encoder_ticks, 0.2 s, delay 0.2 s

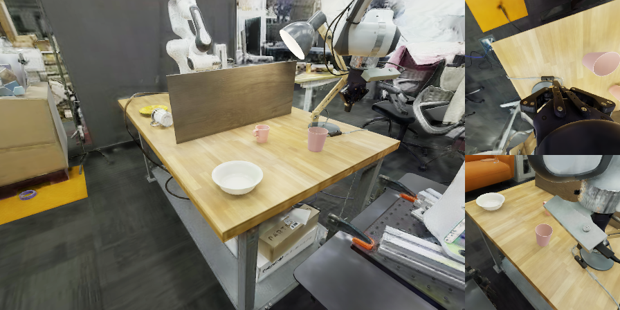R joints -13 22 -24 -125 22 150 -36, 466 -360 144, 11 -5 -99, 34 94 -1, 1. Camera 23 566 436, 71 -52 -48, -60 -80 -2
1897,2300,1775,625,2303,3756,1641,1

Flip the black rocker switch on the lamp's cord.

1833,2436,1836,730,2370,3787,1591,0
